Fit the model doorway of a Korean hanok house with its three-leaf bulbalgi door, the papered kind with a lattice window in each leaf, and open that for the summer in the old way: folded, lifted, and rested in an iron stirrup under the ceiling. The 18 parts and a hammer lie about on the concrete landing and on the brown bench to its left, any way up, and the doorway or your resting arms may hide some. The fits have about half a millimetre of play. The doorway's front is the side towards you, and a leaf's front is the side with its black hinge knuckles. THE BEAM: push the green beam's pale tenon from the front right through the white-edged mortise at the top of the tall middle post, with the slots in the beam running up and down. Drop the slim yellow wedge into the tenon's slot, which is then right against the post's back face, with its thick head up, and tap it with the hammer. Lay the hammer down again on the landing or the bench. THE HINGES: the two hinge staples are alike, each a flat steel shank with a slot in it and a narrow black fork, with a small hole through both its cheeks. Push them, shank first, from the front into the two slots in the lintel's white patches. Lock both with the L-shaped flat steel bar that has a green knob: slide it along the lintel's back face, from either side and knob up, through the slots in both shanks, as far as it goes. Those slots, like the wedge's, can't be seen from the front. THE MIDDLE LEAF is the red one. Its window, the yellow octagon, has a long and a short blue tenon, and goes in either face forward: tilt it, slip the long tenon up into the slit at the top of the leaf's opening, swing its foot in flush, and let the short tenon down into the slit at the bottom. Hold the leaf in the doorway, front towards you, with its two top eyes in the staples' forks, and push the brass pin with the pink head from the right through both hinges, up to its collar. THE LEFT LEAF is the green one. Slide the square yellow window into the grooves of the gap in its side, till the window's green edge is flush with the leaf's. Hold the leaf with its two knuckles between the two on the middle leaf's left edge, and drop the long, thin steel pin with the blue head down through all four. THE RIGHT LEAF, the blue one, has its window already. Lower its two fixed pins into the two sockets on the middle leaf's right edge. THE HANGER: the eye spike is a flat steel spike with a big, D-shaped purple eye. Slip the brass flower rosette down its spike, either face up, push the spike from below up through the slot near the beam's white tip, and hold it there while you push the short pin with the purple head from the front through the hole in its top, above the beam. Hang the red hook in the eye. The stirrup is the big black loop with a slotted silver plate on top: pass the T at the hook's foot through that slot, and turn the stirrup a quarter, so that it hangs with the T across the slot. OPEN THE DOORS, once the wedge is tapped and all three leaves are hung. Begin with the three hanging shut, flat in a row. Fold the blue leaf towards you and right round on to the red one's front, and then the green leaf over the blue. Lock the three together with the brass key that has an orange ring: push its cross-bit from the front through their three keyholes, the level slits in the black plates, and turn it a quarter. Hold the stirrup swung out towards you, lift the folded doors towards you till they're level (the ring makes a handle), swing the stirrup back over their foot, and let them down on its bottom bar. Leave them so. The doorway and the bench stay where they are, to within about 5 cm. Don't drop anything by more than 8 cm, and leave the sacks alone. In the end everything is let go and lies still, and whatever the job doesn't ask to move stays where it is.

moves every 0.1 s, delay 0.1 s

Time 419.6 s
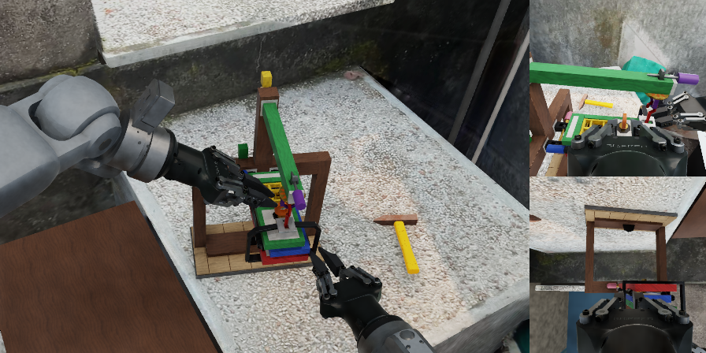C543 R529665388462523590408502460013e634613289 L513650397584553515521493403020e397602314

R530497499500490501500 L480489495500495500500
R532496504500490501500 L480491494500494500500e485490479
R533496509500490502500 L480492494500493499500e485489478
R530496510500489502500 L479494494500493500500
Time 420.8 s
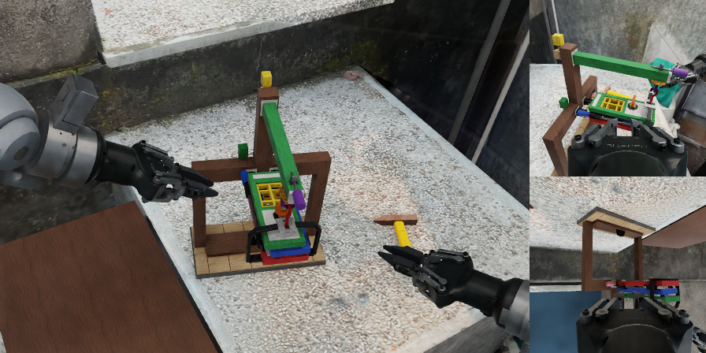C543 R555664390424523561437501422013e644641259 L492643394579553531540493409020e384595296

hold
hold
hold
hold
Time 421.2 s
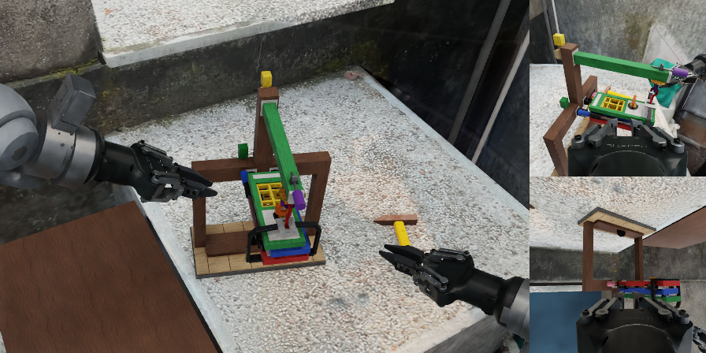C543 R555664390424523561437501422013e644640260 L492642394579553531540493409020e383596296

hold
hold
hold
hold
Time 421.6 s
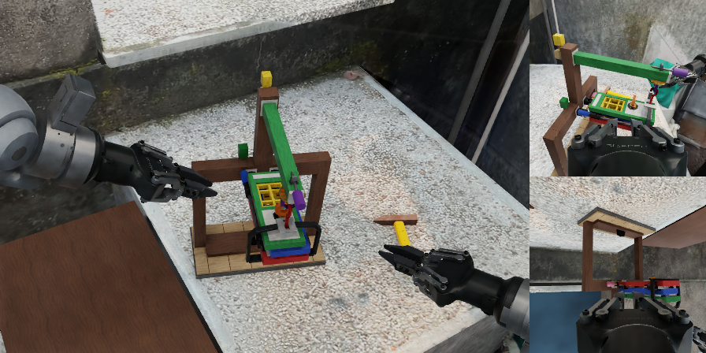C543 R555664390424523561438501422013e644640260 L492642394579553531540493409020e383596296

hold
hold
hold
hold
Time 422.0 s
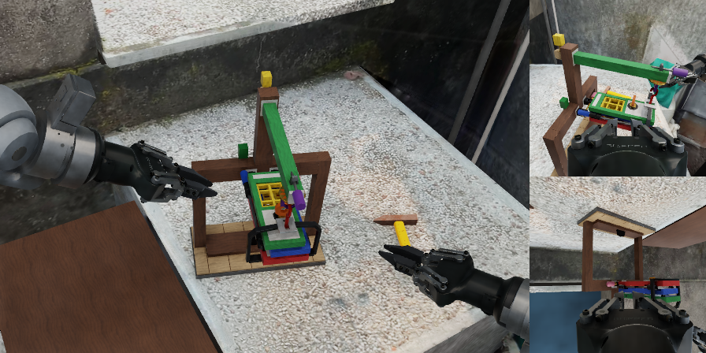C543 R555664390424523561438501422013e644640260 L492642394579553531540493409020e383596296

done
